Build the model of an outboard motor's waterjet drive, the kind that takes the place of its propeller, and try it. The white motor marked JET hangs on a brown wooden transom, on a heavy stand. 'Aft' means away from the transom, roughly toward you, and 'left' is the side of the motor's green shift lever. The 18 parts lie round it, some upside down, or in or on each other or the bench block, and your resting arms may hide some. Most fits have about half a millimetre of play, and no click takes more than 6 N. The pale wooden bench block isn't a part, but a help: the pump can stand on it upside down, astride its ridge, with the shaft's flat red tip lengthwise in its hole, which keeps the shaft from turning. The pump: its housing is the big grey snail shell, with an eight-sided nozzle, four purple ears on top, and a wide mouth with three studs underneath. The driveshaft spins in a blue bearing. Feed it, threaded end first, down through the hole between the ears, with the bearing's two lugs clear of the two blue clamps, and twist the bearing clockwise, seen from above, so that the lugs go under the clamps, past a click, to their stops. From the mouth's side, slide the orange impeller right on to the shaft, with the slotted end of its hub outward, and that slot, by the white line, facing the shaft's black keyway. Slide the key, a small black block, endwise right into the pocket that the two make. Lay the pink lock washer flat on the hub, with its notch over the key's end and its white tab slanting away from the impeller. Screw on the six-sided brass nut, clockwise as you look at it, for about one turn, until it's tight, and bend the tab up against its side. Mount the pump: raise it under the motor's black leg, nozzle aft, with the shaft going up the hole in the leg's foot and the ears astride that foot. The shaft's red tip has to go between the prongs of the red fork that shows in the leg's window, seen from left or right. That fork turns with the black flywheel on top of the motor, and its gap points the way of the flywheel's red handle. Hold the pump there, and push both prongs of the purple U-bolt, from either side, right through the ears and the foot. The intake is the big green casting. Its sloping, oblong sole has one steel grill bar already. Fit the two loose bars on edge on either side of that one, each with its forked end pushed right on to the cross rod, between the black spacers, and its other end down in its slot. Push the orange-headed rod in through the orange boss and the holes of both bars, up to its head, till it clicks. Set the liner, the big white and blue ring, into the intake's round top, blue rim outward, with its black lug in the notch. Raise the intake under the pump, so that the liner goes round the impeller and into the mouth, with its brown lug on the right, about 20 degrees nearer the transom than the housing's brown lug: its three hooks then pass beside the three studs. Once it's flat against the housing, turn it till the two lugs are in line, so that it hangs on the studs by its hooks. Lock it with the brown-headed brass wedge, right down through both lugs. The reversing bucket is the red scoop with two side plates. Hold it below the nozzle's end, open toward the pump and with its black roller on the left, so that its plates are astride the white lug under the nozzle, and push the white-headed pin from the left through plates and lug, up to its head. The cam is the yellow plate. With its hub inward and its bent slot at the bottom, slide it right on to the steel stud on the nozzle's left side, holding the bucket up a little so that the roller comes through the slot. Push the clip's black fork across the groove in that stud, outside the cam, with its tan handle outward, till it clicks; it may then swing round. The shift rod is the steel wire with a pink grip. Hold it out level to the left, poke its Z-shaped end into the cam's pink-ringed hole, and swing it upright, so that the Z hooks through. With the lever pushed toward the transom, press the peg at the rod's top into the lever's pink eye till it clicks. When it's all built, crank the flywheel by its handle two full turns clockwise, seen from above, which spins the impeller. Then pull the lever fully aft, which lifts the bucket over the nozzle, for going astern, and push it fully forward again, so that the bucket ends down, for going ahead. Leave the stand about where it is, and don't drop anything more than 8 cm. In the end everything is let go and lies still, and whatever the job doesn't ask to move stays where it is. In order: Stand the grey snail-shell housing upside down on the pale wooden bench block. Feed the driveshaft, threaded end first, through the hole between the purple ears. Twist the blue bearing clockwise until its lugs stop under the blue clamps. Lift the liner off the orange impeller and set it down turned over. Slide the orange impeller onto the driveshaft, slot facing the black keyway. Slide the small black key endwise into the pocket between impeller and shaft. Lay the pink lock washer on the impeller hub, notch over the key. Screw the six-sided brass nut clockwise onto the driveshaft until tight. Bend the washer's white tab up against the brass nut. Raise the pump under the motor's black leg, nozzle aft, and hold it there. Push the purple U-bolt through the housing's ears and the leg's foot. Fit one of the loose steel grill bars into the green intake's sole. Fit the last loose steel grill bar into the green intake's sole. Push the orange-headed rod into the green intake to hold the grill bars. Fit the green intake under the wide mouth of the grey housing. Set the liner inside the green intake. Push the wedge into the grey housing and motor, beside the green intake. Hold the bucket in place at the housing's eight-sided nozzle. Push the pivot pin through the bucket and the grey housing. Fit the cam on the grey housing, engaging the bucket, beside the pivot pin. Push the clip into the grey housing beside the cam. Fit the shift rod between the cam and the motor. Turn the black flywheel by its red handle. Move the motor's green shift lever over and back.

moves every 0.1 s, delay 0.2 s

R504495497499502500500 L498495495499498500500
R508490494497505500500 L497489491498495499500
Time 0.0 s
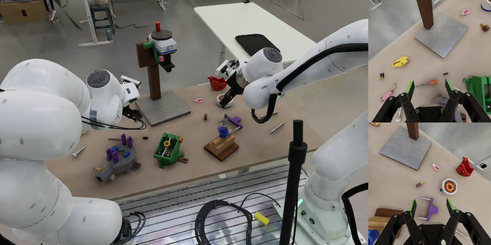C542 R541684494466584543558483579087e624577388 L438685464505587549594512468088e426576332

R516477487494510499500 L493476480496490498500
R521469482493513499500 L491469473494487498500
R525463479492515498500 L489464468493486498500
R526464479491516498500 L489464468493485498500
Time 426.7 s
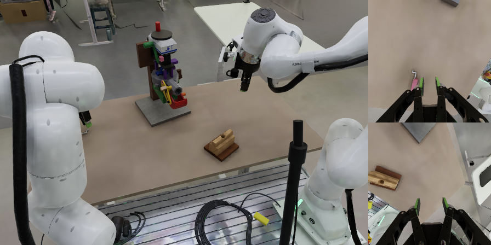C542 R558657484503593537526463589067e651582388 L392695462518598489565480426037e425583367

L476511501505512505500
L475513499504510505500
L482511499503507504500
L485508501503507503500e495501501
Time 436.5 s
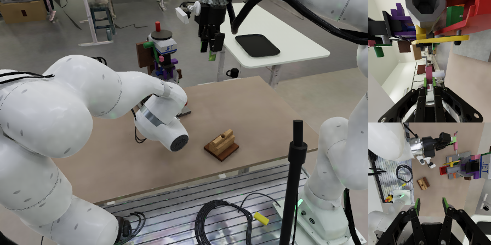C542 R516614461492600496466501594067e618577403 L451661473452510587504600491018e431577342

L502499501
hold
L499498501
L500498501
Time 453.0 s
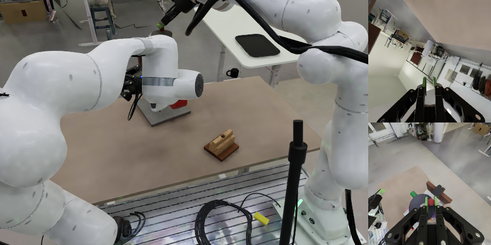C542 R472608514432571521529499596019e593585412 L434634455417528548469547418023e425576329

R514500485
R510500482
R505500481
R500500480
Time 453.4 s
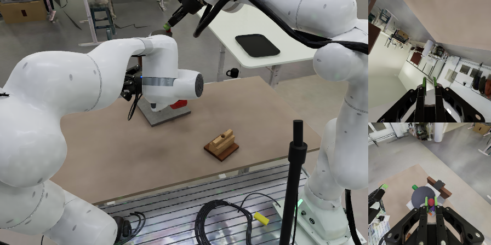C542 R479608510432571521529500596019e602581409 L434634455417528548469547418023e425576329

R496499480
R490499482
R487499485
R484499491
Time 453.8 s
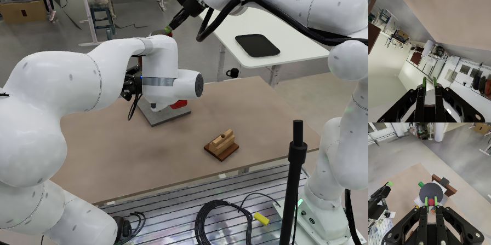C542 R479608502433571521529500596019e607579407 L434634455417528548469547418023e425576329

R482499495
R482499500
R482499504
R484499509
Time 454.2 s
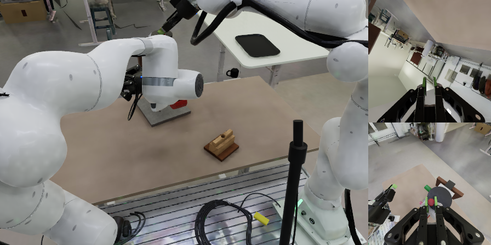C542 R473608498432571521529500596019e604580406 L434634455417528548469547418023e425576329

R485499512
R489499515
R492500517
R498500518
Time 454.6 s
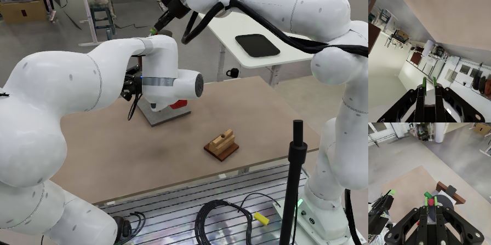C542 R466608501432571521529500596019e597582408 L434634455417528548469547418023e425576329

R501500519
R506500518
R510500517
R514500513
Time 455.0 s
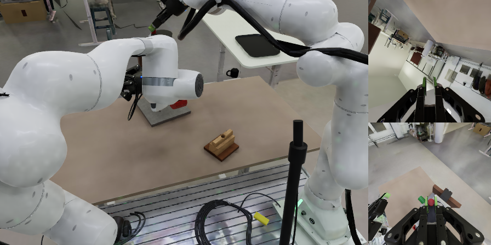C542 R464608508432570521530500596019e592585411 L434634455417528548469547418023e425576329

R516500510
R517500504
R519500501
R519500496
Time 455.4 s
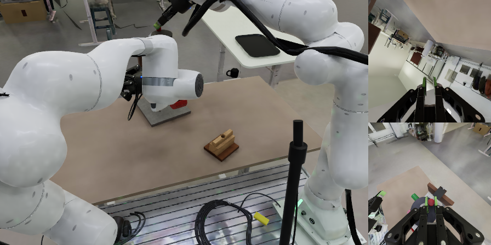C542 R470608513432571521529500596019e592585413 L434634455417528548469547418023e425576329

R518500492
R515500488
R513500485
R508500482
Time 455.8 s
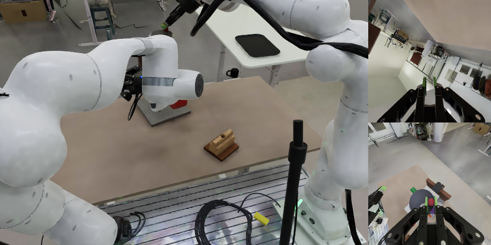C542 R477608512432571521529500596019e599582411 L434634455417528548469547418023e425576329

R504500480
R498500480
R494499480
R489499483
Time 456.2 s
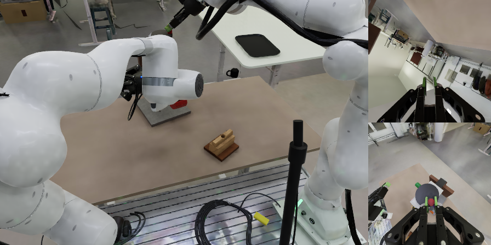C542 R480608506433571521529500596019e605580408 L434634455417528548469547418023e425576329

R485499485
R483499492
R483499496
R482499502
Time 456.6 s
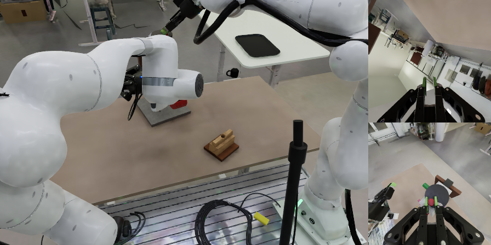C542 R476608498432571520529500596019e606579406 L434634455417528548469547418023e425576329

R482499505
R484499510
R487499513
R491499516
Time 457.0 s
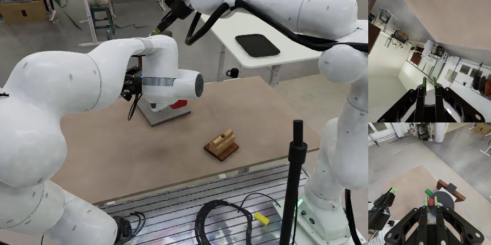C542 R468608499432571521529500596019e600581407 L434634455417528548469547418023e425576329

R493500518
R499500519
R502500519
R508500517
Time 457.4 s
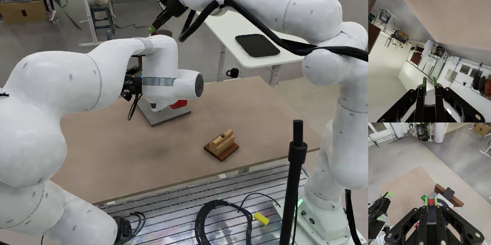C542 R464608505432570521529500596019e593584410 L434634455417528548469547418023e425576329

R511500516
R515500511
R516500508
R517500503
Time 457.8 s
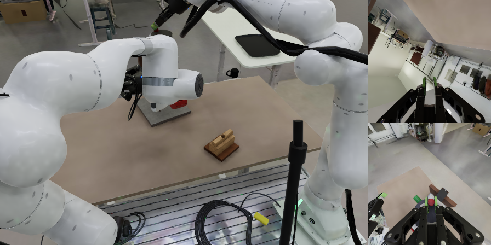C542 R467608512432570521530500596019e592586413 L434634455417528548469547418023e425576329

R517500500
R513500499
R510500497
R507500496
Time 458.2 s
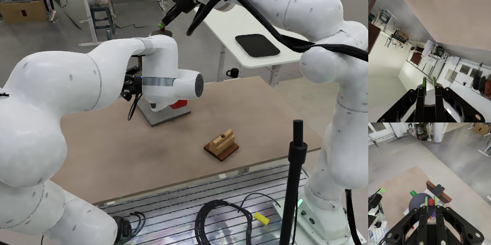C542 R473608513432571521529500596019e595584413 L434634455417528548469547418023e425576329

R508500495
R508500495
R505500496
R505500496
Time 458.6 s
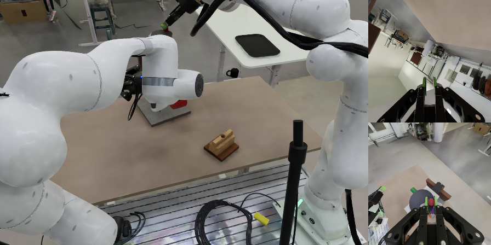C542 R476608512432571521529500596019e598583411 L434634455417528548469547418023e425576329

R505500496
R505500496
R503500498
hold
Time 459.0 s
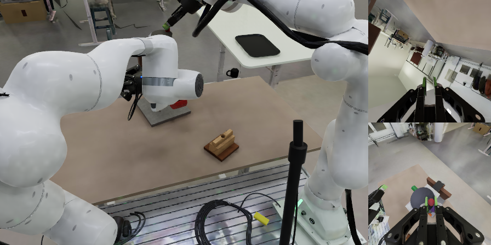C542 R478608511432571521529500596019e600582410 L434634455417528548469547418023e425576329

hold
hold
R501500500500501500515
R501500500500500500515
